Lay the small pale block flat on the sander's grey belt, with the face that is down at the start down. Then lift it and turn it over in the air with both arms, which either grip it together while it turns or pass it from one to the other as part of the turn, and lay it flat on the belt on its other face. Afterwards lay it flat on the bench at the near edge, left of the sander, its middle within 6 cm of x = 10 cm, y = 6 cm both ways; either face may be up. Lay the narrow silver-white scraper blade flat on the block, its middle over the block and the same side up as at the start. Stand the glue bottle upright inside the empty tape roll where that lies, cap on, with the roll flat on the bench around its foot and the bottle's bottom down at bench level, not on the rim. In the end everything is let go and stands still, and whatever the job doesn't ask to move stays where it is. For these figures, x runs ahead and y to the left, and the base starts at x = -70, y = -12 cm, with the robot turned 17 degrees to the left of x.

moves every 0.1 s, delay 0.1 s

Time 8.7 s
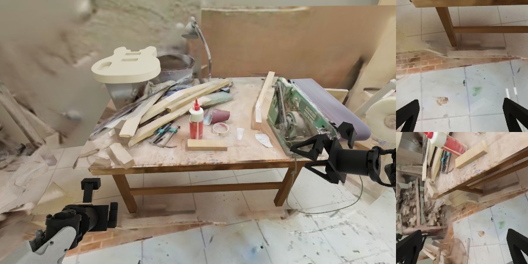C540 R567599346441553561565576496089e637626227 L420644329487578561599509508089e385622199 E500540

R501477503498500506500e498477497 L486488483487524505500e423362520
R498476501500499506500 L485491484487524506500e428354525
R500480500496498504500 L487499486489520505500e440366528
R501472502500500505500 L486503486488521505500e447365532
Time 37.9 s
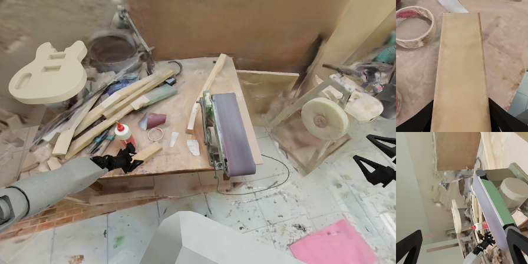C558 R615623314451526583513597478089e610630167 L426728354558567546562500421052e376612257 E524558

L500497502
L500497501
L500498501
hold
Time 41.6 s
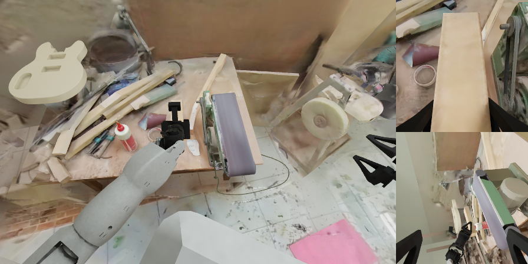C558 R615623314451526583513597478089e610630167 L479665363496566575600501504052e415643237 E524558

L559471505499495500490e628519484
L565475506498499500490e616513491
L572478507498502500490e604507498
L562481506499503499490e585503499
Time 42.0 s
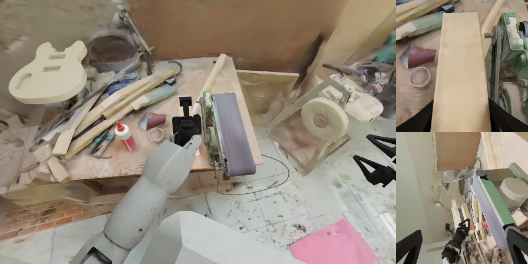C558 R615623314451526583513597478089e610630167 L490660365492565575600502508052e439649234 E524558

L561485507499505499490e569500504
L558491506499506499490e551497508
L552495506500506498490
L527497504500504500490
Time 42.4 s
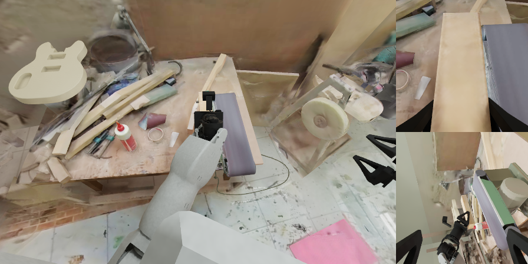C558 R615623314451526583513597478089e610630167 L512657367499566575600500501052e461650235 E524558

L516500506501502502490
L523501507501503502490
L536502506501506501490e516496511
L527499504500505500490e513496507
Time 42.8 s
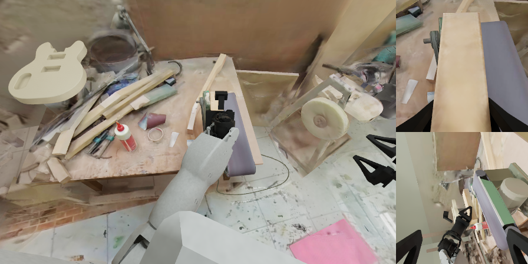C558 R615623314451526583513597478089e610630167 L522659369502566575600501496052e465649239 E524558

L517503503
L515510502500501501490
L514512502501502501490
L510512501
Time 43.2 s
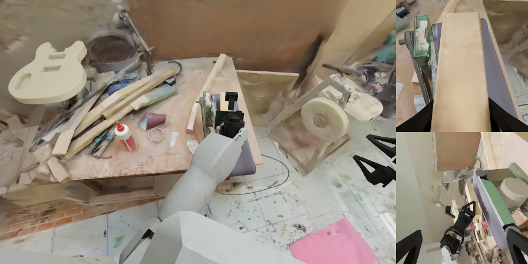C558 R615623314451526583513597478089e610630167 L530662370505567574600500493052e469649241 E524558

L505509502
L501507502
L500505502
L501503502
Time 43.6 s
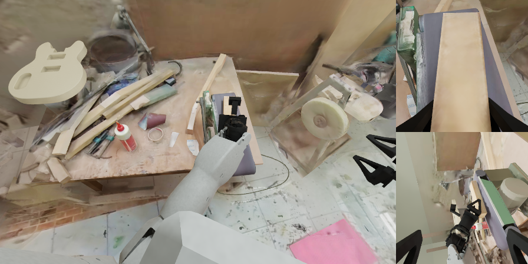C558 R615623314451526583513597478089e610630167 L533667370506566574600500492052e468649242 E524558

L501501502
L500500502
L500501501
L500503500
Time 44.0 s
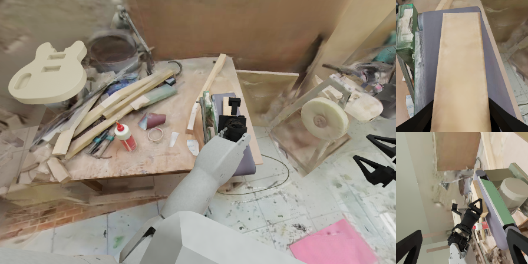C558 R615623314451526583513597478089e610630167 L533668370506566575600500492052e468649242 E524558

L500503500
L500503499500500501520
L499503499499501501520
L499503499499501501518
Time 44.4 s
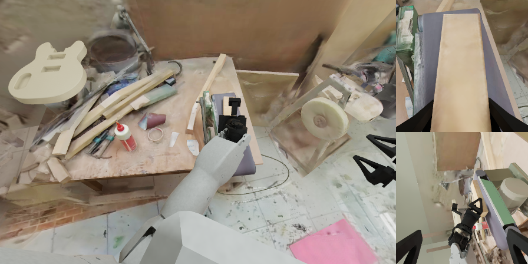C558 R615623314451526583513597478089e610630167 L534669371506565576600500492060e468649242 E524558

hold
L499501499
hold
hold
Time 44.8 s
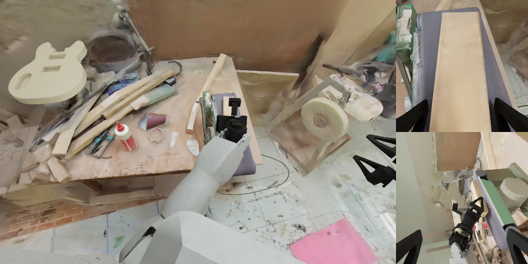C558 R615623314451526583513597478089e610630167 L534669371506565575600500492070e468649242 E524558

hold
hold
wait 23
R493502510501501501500 L500498500500500500460
R486506520503502501500 L500498500500500500460
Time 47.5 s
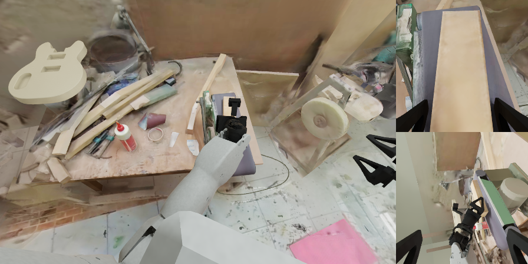C558 R616623314451526583513597478089e610631168 L533669371506566575600500492063e468649242 E524558

R480508526504502503500e491508517 L500498500500500500460
R478508527504502504500e492506517 L500498500500500500460
R484508526504502501500 L500494500499501493460
R489504527505503501500 L501489499497502485460
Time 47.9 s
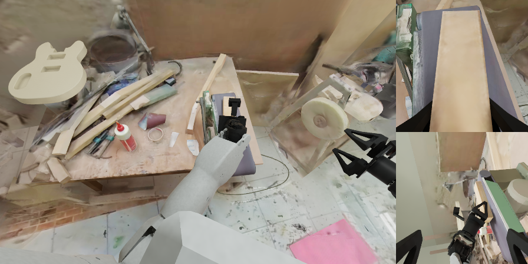C558 R607628323452521585510598482089e605635174 L534669371507566575600499491052e468649242 E524558

R483505529505503503500 L501485499496502481490
R478508528504502503500 L498484500497501482490
R480508528504503503494e487507520 L500484500497501482490e485500501
R482506528504503503494e489505520 L503483498497501482490e481500503
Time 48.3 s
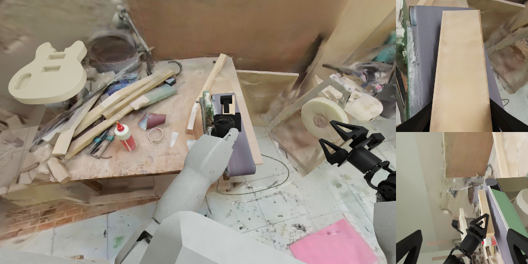C558 R601632334455514588507599488088e598640182 L533667370525567570596475490052e466649240 E524558

R484506527504502502500 L501482500498502482490
R487505527504503502500 L496482502498501482490
R483506528504503503500 L496483501497501482490e484499500
R478507528504502503500 L501483498497502482490e481499502
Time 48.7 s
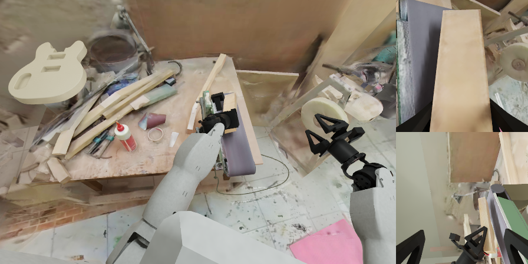C558 R596635343458509590505600492084e594642189 L533663370541563566588454489052e461650240 E524558

R479507527504502503500 L501482498498503482490
R481506526504503503500e486502521 L495482501498501482490
R480504523503502502500e486502518 L495483500498500482490
R478503520502501501500 L502482497497502481490e486499499
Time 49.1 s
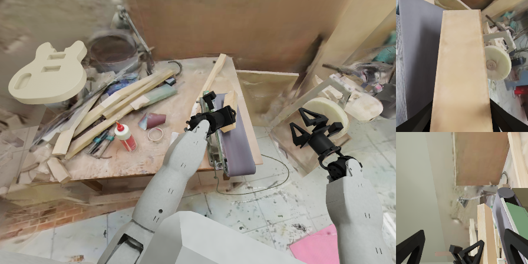C558 R585640354461502592501600498084e586644198 L532658370559552562572431490052e455650239 E524558

R477499517 L504482496497502480490e484498501
R477497515 L499481498498503481490
R474498512 L491485502497501483490
R474498511 L496486500496501482490
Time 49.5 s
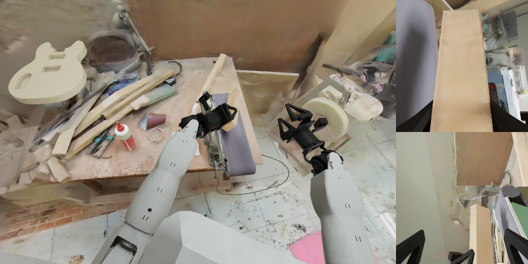C558 R576641361462501592500600499084e581645203 L533653368573538557551414492052e452650238 E524558

R473497510 L500484497497502481490e490498499
R473496510 L503483496497502481490e488498500
R473497509 L499484497497502482490
R473497509e479501509 L493485501497501482490
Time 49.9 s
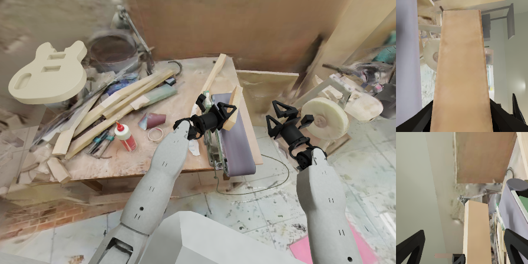C558 R567641364462500592500600500084e576646206 L534648366582522553529404495052e450650237 E524558

R475497509e480501508 L496483500497501482490e493498501
R477497508 L501486498497502485490e490498503
R483498506 L501488497498502488490
R492500503 L497491501499500493490
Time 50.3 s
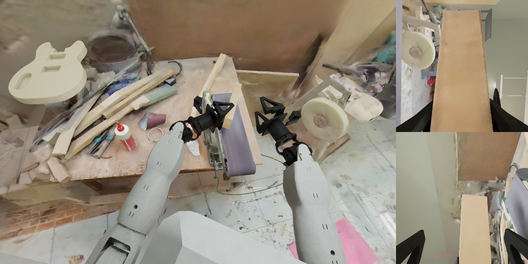C558 R555641367461499592499600500084e569647209 L532645366586506550506400501052e447650237 E524558

R495499504 L498491502500500496490e488497505
R494498504 L501492501e484497507
R493498504 L499493501
R491497503 L496492504
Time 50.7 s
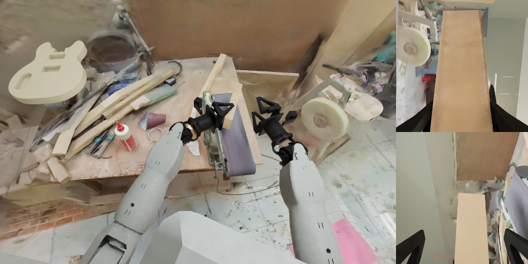C558 R554641368462500592500600500084e567647210 L532644365587503549503400502052e444650238 E524558

R491498503 L498491503
R492498503 L502492500e490497504
R494498503 L502493500e488497505
R496497502 L500496499
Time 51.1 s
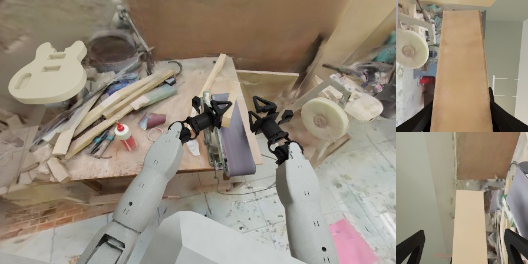C558 R550641369462500592500600500084e566647210 L532643366586502550501400502052e443649239 E524558

R499497502 L496497502
R500498501 L499498501
R500498501 L502499499
hold
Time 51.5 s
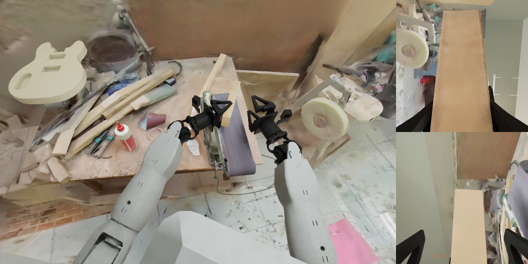C558 R549641369461500592500600500084e565647211 L531643366586502550501400501052e441649240 E524558

hold
L500498500
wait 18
R494500506
R488502511
R481501517
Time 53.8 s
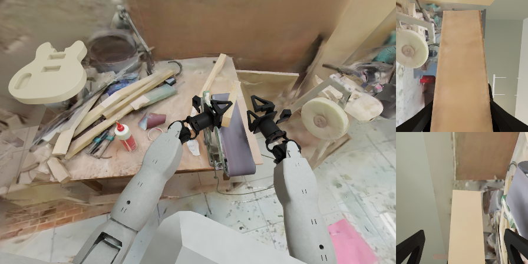C558 R549642371462501592500600499084e565647212 L531643366586502550501400501052e440649240 E524558

R479498518
R483498515
R487496512
R490497510
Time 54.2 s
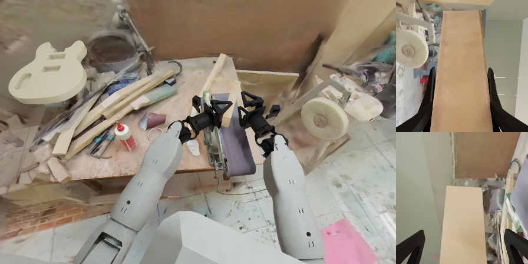C558 R541643377462501592500600499084e561646218 L531643366586502550501400501052e440649240 E524558

R491498508
R493497506
R493497505
R493497505e505496505
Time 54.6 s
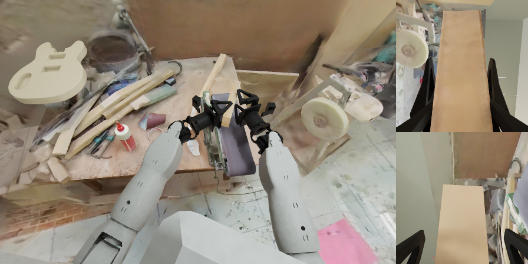C558 R538643380462501592500600499084e559645221 L531643366586502550501400501052e440649240 E524558

R494498505e507496505
R496497505
R501498504
R502498502501501500460
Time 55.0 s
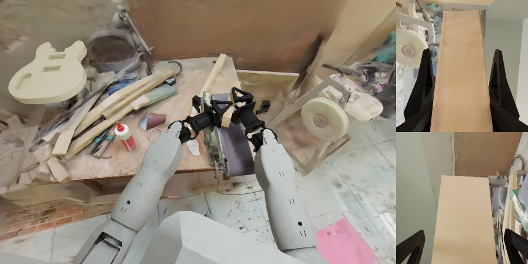C558 R533643382461501592500600499084e560645223 L531643366586502550501400501052e440649240 E524558

R500497500501501500460
R501498500500500500460
R501499499500500500460
R500498499500500500460
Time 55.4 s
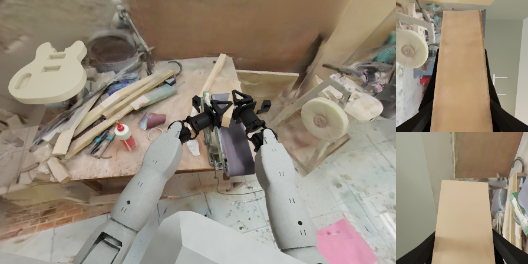C558 R534643382462500592500600500052e560644223 L531643366586501550501400501052e440649240 E524558

R500499499500500501460
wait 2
R501498500
R501498500
R500498500
R500498500
hold
R501498500
R501498500
R501498500
hold
R500498500
R500498501
hold
R500498500
hold
R500498500
R500498500
R500498500
hold
R500498500
R500498500
R500498500
R500498500
R500498500
L500498500500499500529
L500498500500500500529
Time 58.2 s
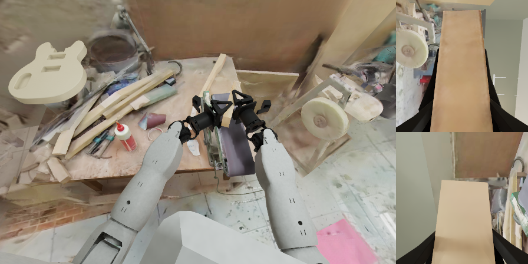C558 R534643382462500592500600500052e560644223 L531643366586501550501400501053e440649240 E524558

L500499500500500501525
R499497500 L499503500500500502506
R498497500 L499502501
R499496500
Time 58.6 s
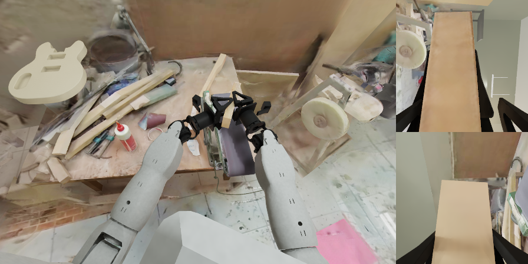C558 R535644382462501593500600499052e560645223 L531641366586500551500400500079e440649240 E524558

R499497500
R499497500
R500497500
R500498500 L487499504
R500498500 L475499508
R500500504498499492490 L466500509500499504500
R500503507497498484490 L463501507502499507500
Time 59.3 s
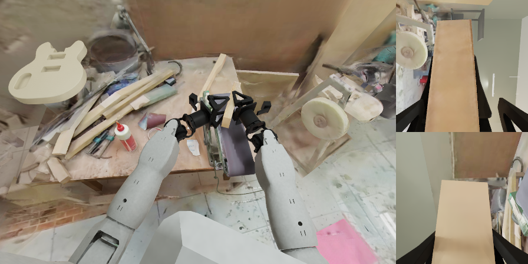C558 R534644382462502592501600498052e560644223 L526641369586501551502400500079e437648241 E524558

R501500509497498481490 L474503499503500513500e463490504
R505499509497498481490 L482503496504500517500e463489505
R506501508497498481490e521491513 L486501495506500519500
R504502507497498481490 L485499496506499518500
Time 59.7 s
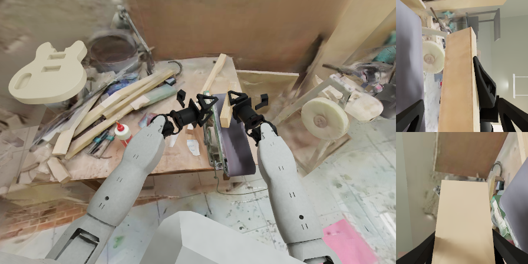C558 R533647385461517590527596494051e566642227 L515643369584516552521402495079e425646243 E524558

R504502506497498482490 L486500495505499517500
R504503505497498482490 L486501493505499517500
R502503505497498482490 L485502494505499518500
R502504504497498481490 L486501494505500518500
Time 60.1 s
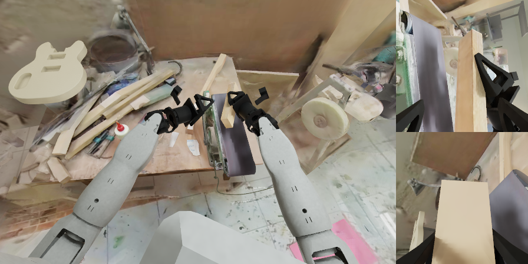C558 R534650386465532588552585490051e572639232 L509644368577532555546412489079e417643244 E524558

R503504503497498481490 L486500494505500518500
R504505503497498481490 L485500494506500518500
R504505502497498482490 L486500494505500517500
R505506502496498482490 L486501494505499518500
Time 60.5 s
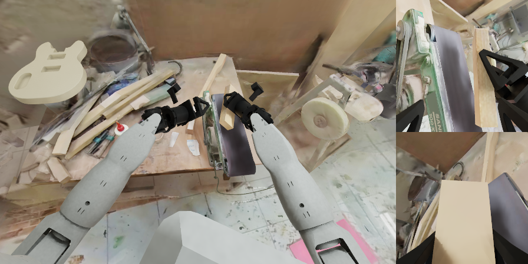C558 R532654387472545584574567489051e576637236 L503645367566547559567428483079e409640245 E524558

R506507502496499481490 L486500494505499518500
R506506503497499481490e501493511 L487500493505500517500
R504506503497498481490e499493510 L487501494505500517500
R503508502496499481490 L486501494505500518500
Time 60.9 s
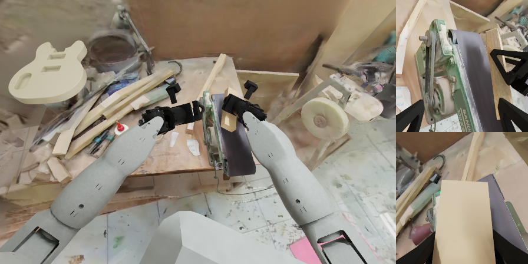C558 R535658387483556581589544488051e578634240 L497646365551558564584449480079e404637247 E524558

R500506502496498482490 L486500494505500518500
R499504502497498482490 L486499494505500518500
R503504503497498481490 L486500494505500518500
R505505503497499481490 L487500494505500518500
